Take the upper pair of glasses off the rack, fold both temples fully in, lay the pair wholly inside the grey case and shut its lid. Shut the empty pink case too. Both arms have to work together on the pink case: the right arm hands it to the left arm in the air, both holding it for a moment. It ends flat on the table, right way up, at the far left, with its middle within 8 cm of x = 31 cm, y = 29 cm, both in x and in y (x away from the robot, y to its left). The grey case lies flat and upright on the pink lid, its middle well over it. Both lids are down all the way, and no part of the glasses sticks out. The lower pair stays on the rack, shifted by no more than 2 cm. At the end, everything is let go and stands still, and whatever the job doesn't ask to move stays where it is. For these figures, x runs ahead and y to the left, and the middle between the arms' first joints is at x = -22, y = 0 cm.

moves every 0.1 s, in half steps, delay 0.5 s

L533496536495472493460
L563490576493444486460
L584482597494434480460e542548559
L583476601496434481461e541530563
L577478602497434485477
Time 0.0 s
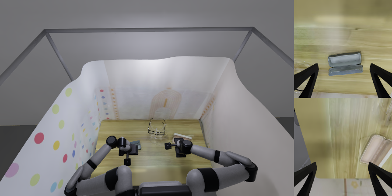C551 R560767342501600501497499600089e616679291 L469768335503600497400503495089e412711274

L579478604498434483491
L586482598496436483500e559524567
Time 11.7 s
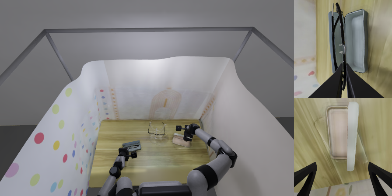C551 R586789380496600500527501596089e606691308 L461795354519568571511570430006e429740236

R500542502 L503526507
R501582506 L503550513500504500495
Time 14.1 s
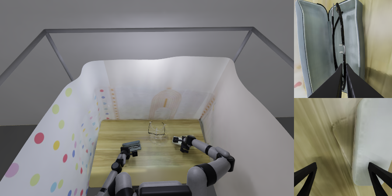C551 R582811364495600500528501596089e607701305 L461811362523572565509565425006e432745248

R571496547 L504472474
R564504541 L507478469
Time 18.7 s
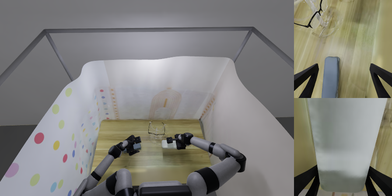C551 R558779358496600499490501600068e608681303 L489768352569570518524501403089e418730262

R427488514502494500490 L497498503
R472492506 L499496504
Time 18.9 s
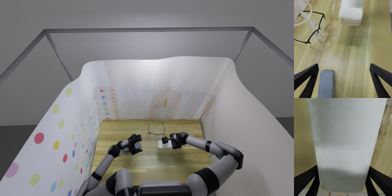C551 R549777357495600498485501599068e605682306 L492764352575564517523499403089e419731262

R505496503
R509498504
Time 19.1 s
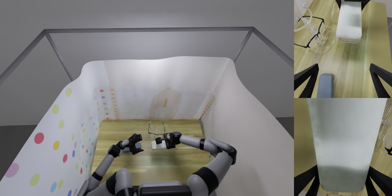C551 R537776357495600497481502598068e599685312 L493764351576563516522498403089e419731262

R507496504
R507496504
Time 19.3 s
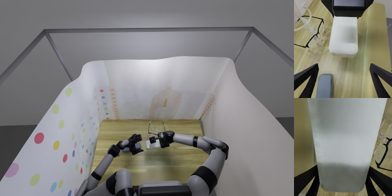C551 R527775359494600498477501597068e595686316 L492764351575564516522498403089e418730262

R505496503
R503498503
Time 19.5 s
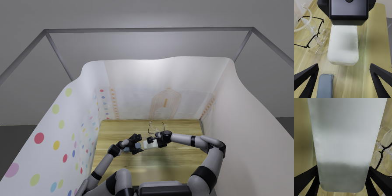C551 R527775359494600498478501598068e594687317 L492764351575564516522498403089e418729262

hold
hold
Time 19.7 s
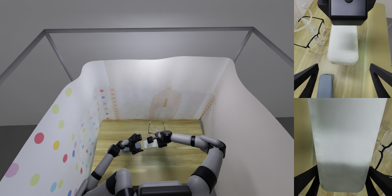C551 R527775359495600498478501598068e594687317 L492764352575564516522498403089e418729262

L519514506
L538528513
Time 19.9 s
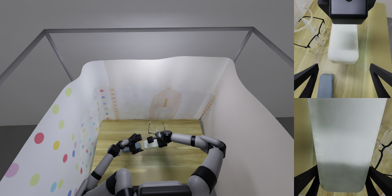C551 R527774359495600498478501598068e594687317 L492764352575564516522499403089e418729262

L545534519
L540530523e517514533
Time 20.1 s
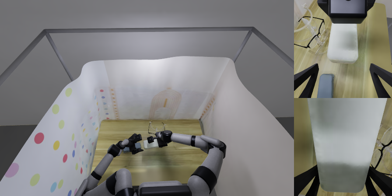C551 R528774359495600498478501598068e594686317 L492764352575564516522499403089e418729263

L529522519e510504527
L515512514
L503500513
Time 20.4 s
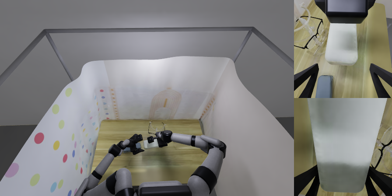C551 R528774359495600498478501598068e594686317 L497768351576563514521496402089e419730265

L501498506
L500500502502500502460
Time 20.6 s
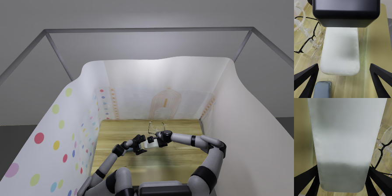C551 R528774359495600498478501598068e594686317 L501772353576563515522497402089e421732268

L500500502502500502460
L500500502502500500460
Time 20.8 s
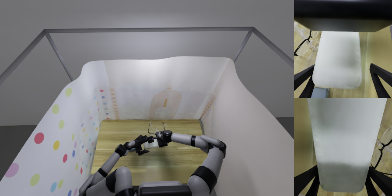C551 R528774359495600498478501598068e594686317 L503773354576564515522497402089e421732269

L500500500500500500460
L500500502500500500460
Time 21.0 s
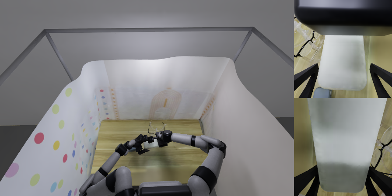C551 R528774359495600498478501598068e594686317 L503773354576564516522498403089e422732270

L500500502502500500460
hold
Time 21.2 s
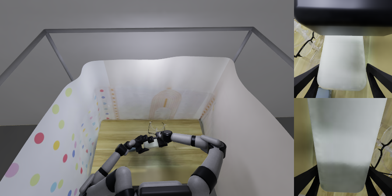C551 R528774359495600497478501598068e594686317 L503773354575564516522498403068e422732270

hold
hold
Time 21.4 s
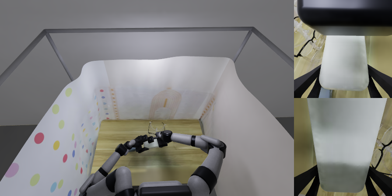C551 R528774359495600497478501598068e594686317 L503773354575564516522498403068e422732270

hold
hold
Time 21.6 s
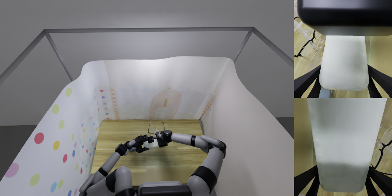C551 R528774359495600498478501598068e594686317 L503773355575564516522499403068e422732270

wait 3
R500502500500500500523
R500502500500500500523
R500500498500500500521
R498500498500500500505
hold
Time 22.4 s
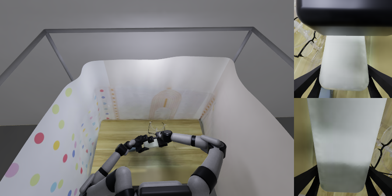C551 R528774359495600498478501598068e594686317 L503773355575564516522499403068e422732270

hold
hold
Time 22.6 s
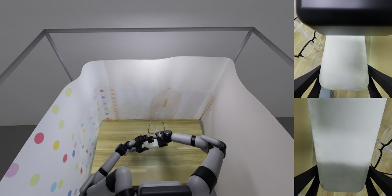C551 R528774359495600498479501598085e594686317 L503773355575564517522499403068e422732270

hold
hold
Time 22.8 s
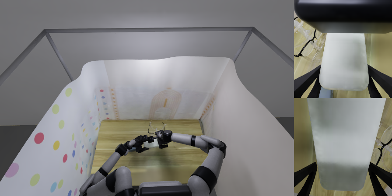C551 R528774359495600498479501598089e594686317 L503773355575564517522499403068e422732270

R537494507 L452508505498490500490
R576490515 L401516512498480500490
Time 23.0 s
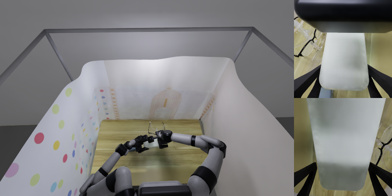C551 R528774359495600498479501598089e594686316 L503773355575564517522499403068e422732269

R605482508500506498500 L369530515499474504490
R613480489499512494500 L361542517499472506490e468456460
R593474462499514494500 L378542511496476501490e476464470
R581470449499518494500 L384542514498476502490
R580468445501520494500 L385548527500474502490
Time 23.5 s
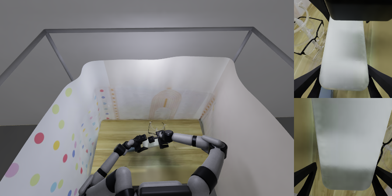C551 R532773361493600499477499597090e597684314 L496772356576561520527498404068e420731266

R585468450501522494500 L394554531498474500490
R552480469501514496500 L405560540498474500490
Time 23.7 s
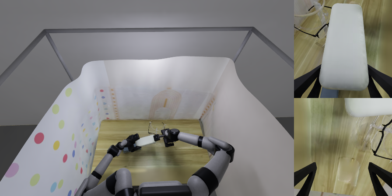C551 R545771361496600499482500598090e602680308 L480776359572563529538500407068e417727262

R521492490 L415560548502474500490
L421556558504476501490
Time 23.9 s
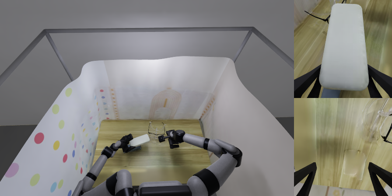C551 R551768355498600498486502599090e607676302 L469779361569564534545499411068e415725260

L422558562504476501490
L429562558504478501490
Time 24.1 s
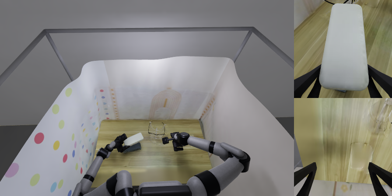C551 R561765349500600498495501600090e611671295 L455788364564565541556497417068e416727259

L442562554504480501490
L472564535502490500490
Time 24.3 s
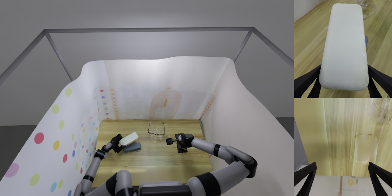C551 R563764349501600499497501600090e611670293 L448793367561565545561497421068e418730260

L496564518
L506544508
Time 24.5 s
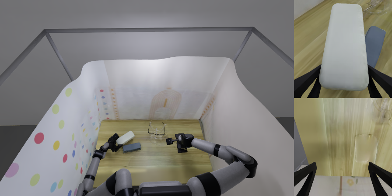C551 R563764349500600499497501600090e612670293 L440800372557565551568498427068e421734264

L506526508
L506506508
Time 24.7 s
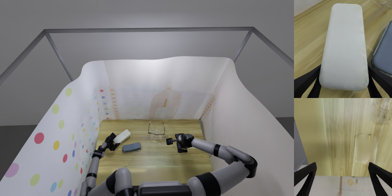C551 R563764348500600499496501600090e612670293 L432808377552565555574498433068e425737269

L503500505
hold
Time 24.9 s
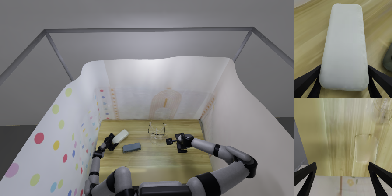C551 R563764348500600499496501600090e612670293 L431814378551565556575499433068e429740273

hold
hold
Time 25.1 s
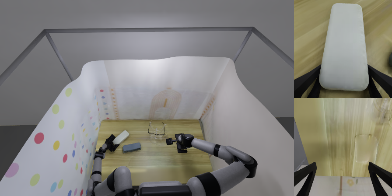C551 R563764348500600499496501600090e612670293 L432818378552564556575498433068e431741276

hold
hold
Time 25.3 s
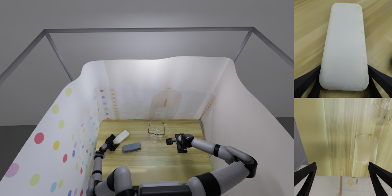C551 R562764348500600499496501600090e612670293 L432818379552564557575499433068e431741276

hold
L502502500500500500523
L500502500500500500523
L500502500500500500521
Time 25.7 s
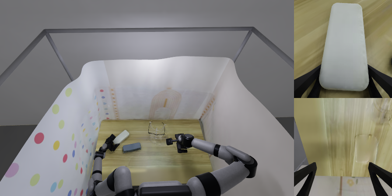C551 R562764348500600499496501600090e612670293 L432818379552564557575499433068e431741276

L498502500500500500505
hold
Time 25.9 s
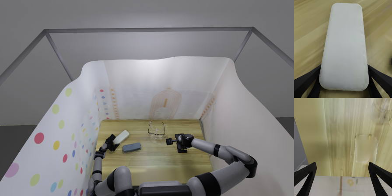C551 R562764348500600499496501600090e612670293 L432818379552564556575499433068e431741276

hold
hold
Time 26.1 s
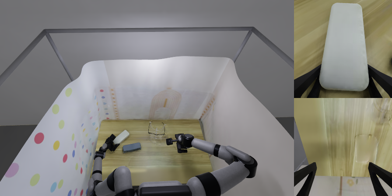C551 R562764348500600499496501600090e611670293 L432817379552564556574499433085e431741276

L500480500
L500460500
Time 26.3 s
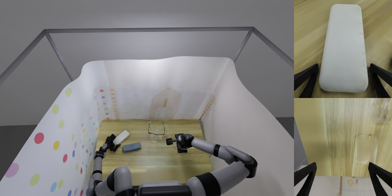C551 R562764348500600499496501600090e611670293 L432818379552564556574499433089e431741276

L500444502
L492448498
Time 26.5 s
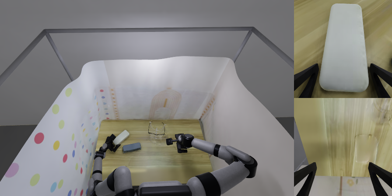C551 R562764348500600499496501600090e611670293 L432817379552564556574499433089e431741276

L495436495497498503500
L502422492495500505500
L530438484489514520500
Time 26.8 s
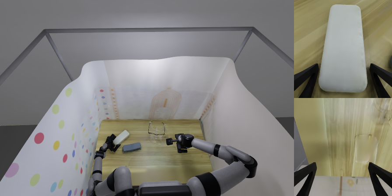C551 R562764348500600499496501600090e611670293 L434814379553564555573498432089e430740275

L549468474482526535500
L569492469478532542500
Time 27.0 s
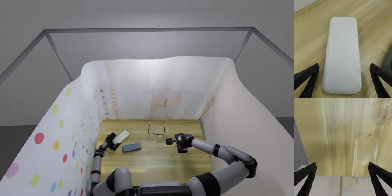C551 R562764348500600499496501600090e611670293 L433808380553564556573499432089e427738272

L566498470478532542500
L561494475478532542500
